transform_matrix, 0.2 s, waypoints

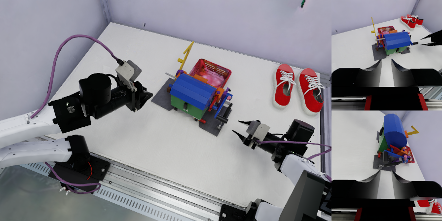R 278 -189 106, 34 92 -19, 84 -21 50, 35. L 238 132 217, 86 -47 -21, -47 -88 6, 28. Camera -153 -67 800, 50 17 -85, 33 -94 1
right matrix: -0.415 0.842 0.344 0.278 0.330 -0.213 0.920 -0.189 0.848 0.496 -0.189 0.106; gripper: 0.035
left matrix: 0.216 -0.465 0.858 0.238 -0.048 -0.883 -0.467 0.132 0.975 0.060 -0.213 0.217; gripper: 0.028

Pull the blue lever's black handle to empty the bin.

right matrix: -0.432 0.845 0.315 0.276 0.301 -0.194 0.934 -0.184 0.850 0.498 -0.171 0.110; gripper: 0.036
left matrix: 0.147 -0.629 0.763 0.235 -0.097 -0.777 -0.622 0.145 0.984 0.018 -0.176 0.224
